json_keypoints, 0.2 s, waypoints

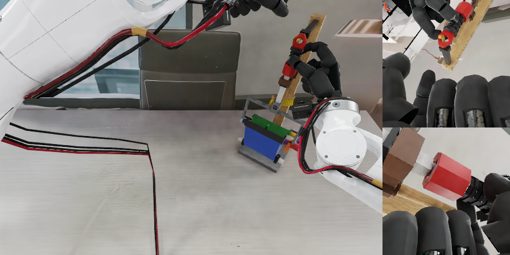R 580 -266 421, 58 73 35, -79 62 1, 20, tips -15 -133 191, -7 -159 190, -19 -117 104, -8 -115 99, 5 -116 88. L 528 -187 540, -24 -87 -44, 97 -19 -14, 21, tips -16 141 198, -11 164 191, -13 122 113, 1 121 103, 13 122 90. Camera 90 -16 695, 69 -1 -73, -2 -100 0
{"right": {"points": [510.5, -354.1, 379.4, 596.2, -278.5, 421.2, 564.7, -253.7, 421.7], "thumb": [-14.8, -132.8, 190.6], "index": [-7.1, -158.7, 190.2], "middle": [-19.1, -117.4, 104.4], "ring": [-8.4, -115.4, 98.6], "little": [4.8, -116.2, 87.9]}, "left": {"points": [556.9, -83.4, 592.7, 548.5, -191.2, 536.7, 508.4, -183.2, 542.6], "thumb": [-16.4, 141.0, 197.9], "index": [-11.5, 164.1, 190.7], "middle": [-13.0, 121.9, 113.4], "ring": [1.2, 121.1, 102.7], "little": [13.2, 122.0, 90.4]}}

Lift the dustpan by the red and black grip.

{"right": {"points": [511.2, -354.1, 374.4, 588.8, -272.4, 417.2, 573.1, -260.1, 417.3], "thumb": [-15.2, -133.0, 190.7], "index": [-7.2, -158.9, 190.4], "ring": [-8.5, -115.4, 98.5]}, "left": {"points": [556.6, -83.5, 592.9, 549.5, -191.3, 536.1, 507.1, -182.8, 542.1], "thumb": [-15.9, 141.3, 197.8], "index": [-11.2, 163.7, 190.4]}}
